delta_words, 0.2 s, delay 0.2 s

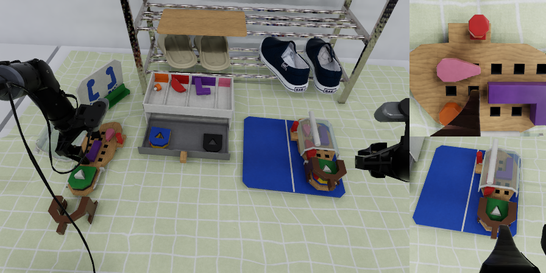R 309 375 275, -2 76 65, 100 0 4, 31. L -281 542 413, 21 98 -2, -8 0 -100, 77. Camera 579, 2 77 64, 100 -2 0

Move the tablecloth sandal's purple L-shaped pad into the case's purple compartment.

R right 0 open 1 L right 4 down 4 tipright 1 open 1
